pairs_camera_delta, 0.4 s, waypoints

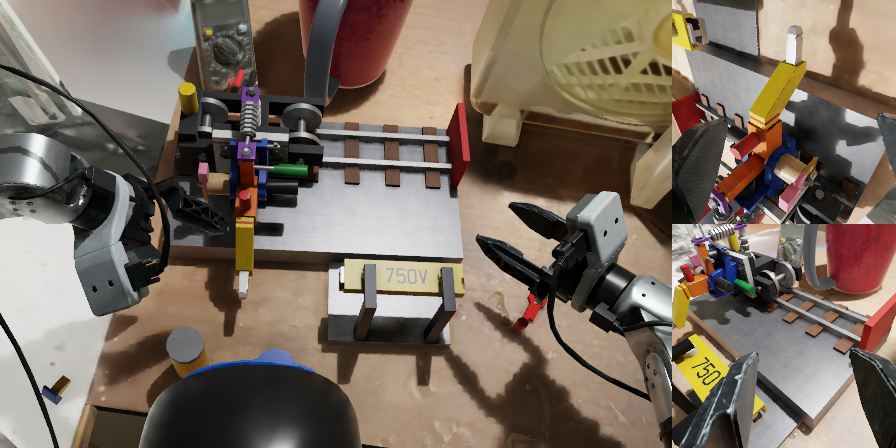R 166 1 663, -72 -51 48, 70 -54 47, 51. L -147 15 650, 52 31 79, -85 27 45, 81. Camera 716, 9 -46 -88

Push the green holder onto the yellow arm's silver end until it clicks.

R: position x=+75 y=+45 z=+29 rotation rx=-20.2 ry=+9.1 rz=+16.2 grip=-1 | L: position x=-24 y=+14 z=+5 rotation rx=-15.1 ry=+9.9 rz=-20.3 grip=+1
